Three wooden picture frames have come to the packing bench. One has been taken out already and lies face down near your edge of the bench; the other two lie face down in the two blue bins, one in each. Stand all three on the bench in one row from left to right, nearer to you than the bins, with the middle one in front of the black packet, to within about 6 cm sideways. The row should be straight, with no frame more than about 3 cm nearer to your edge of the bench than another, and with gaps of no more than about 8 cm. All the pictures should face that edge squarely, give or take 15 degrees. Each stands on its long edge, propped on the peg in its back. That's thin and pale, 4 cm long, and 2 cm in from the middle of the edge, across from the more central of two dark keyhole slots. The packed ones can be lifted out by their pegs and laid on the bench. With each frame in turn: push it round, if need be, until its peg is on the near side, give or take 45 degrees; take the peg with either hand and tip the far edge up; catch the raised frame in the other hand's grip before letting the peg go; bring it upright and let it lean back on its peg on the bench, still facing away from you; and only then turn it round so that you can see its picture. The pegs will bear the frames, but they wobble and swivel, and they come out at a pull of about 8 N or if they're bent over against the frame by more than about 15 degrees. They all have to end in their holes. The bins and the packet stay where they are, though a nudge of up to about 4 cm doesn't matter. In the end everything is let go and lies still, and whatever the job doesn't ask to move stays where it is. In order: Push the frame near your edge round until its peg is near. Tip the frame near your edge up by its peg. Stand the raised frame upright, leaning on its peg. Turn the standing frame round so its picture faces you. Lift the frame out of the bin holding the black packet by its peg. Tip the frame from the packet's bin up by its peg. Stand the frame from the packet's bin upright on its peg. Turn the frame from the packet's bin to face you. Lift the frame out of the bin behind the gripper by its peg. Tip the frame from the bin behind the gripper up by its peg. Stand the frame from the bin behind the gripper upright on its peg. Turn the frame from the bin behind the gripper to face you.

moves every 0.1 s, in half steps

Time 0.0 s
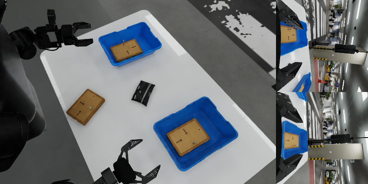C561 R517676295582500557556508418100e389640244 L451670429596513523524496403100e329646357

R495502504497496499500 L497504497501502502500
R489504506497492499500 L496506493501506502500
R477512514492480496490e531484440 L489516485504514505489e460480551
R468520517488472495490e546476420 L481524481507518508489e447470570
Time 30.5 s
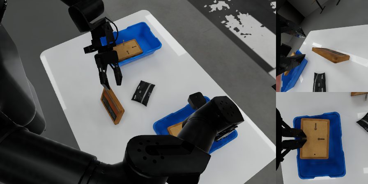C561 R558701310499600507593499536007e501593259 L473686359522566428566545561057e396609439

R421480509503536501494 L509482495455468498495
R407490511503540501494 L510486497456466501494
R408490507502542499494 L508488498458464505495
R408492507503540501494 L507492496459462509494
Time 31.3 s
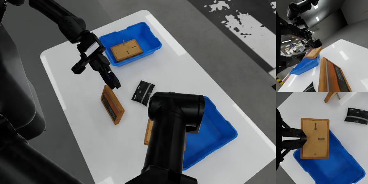C561 R525699308503600507598498479007e497595245 L478681356560526424527583550044e375621438

R443494506502530499494 L496502489473462526500
R444494503502530499494 L494502487476466531495
R442496502503532501494e488498475 L491504490481468538500
R435498500504536501494e485494467 L491502490482470542495e468510491
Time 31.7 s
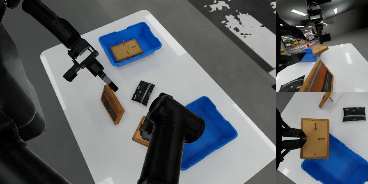C561 R513699307505600507590499457007e494598241 L477683354571532437493592538039e369623437

R429498495502538499494 L488500489482470543500e472512490
R418500495500542500494 L486500490482472543500
R406502495501544502494 L484500488482474542500
R399506495503546501494 L482502489479472540500
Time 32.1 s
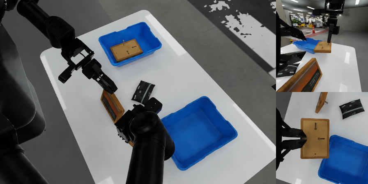C561 R497699305508600505572497430007e489598232 L475684353571546447458588521037e365625435

R397506493503548501494 L477504486477472541500
R395508494501546504494 L473506488474474542500
R398508495501546504494 L473506488473476540500
R413518497501540502494 L469508489471478539500
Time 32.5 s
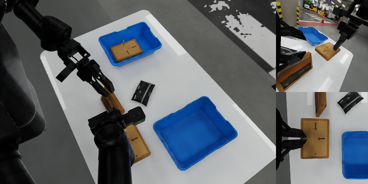C561 R479701303509600502544498410007e483600226 L470686351565558450432573495037e362627434

R423526495501532502494 L466506486468480538500
R445544499503522501494 L462510491466482538500e472506490
R458558501503514503494 L460512492464484537500e468504491
R480570502501506502494 L454514494461486536500
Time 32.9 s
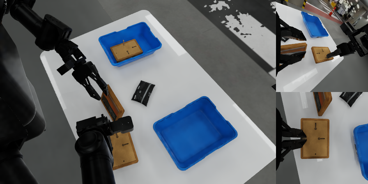C561 R470711302509600502531499405007e482606227 L462688348555560442417547470037e358628432

R494574502 L453516496461490536500
R501562502 L451520499460494534500
R503552501 L449522499460496532500
R501536504 L454522502467498527500
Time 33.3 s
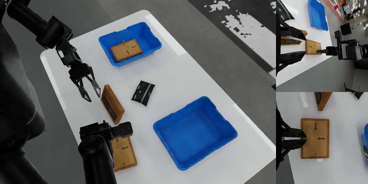C561 R469723302509600501531498405007e483612231 L452691346544552427411515457037e354627432

R504524505 L463520502474500523500
R504512505 L475512500482502516500
R504508505 L484508501489500510500
R502504506 L494500500495500504500
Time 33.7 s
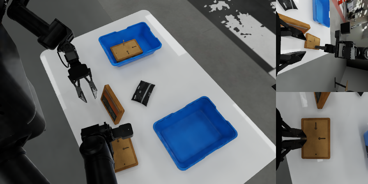C561 R469725302509600501531498405007e483613232 L447693346539548421410501456037e353627432

R502500506 L496500499
R502498508
R502498508
R502500506
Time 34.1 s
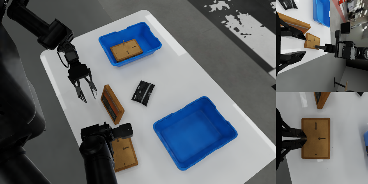C561 R469726302509600501531498405007e483614232 L447693346539548421410501456037e353627432

hold
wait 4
R500500500500500500519 L503504495
R500498500500500500519 L505508488
R500490500500500500516 L514518470499502498500
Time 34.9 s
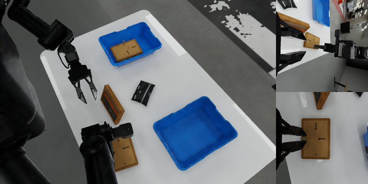C561 R469725303509600502531499405020e483613232 L448693344539548421410501457037e354629430

R499482498500500500507 L519530460
R497456499 L525536446499502498500
R496434499 L528540443
R499418503503496501505 L530540438
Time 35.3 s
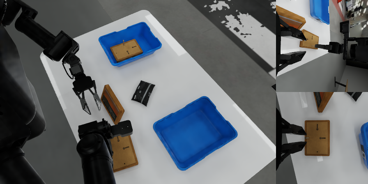C561 R469716302508600501531499405024e482609228 L453700333538547420409502458037e360638424

R503412501506492500505 L529542440
R516428497514482498510 L529542440
R522448491518472498508 L529542440501496502500
R534474483522466497511 L526538445e523540448
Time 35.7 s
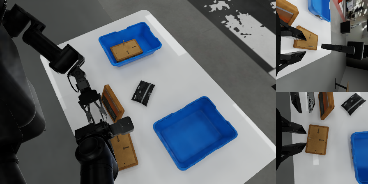C561 R471704302507599514545509411034e478597220 L459708321539547421410502457037e367646416

R541488483527460498508 L521534449e519534450
R545498475525460498510 L515526468499498503500
R545498475522464497507 L511516482
R539498477519464500509 L504510492
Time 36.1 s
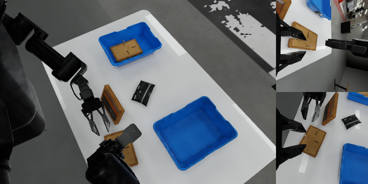C561 R478703299500594534569525432044e472589213 L462712315539547421410501456037e369651409

R535500478518464503506 L501504496
R536500482513464506508 L500504500
R532500481508464512505
R532498488507462515506
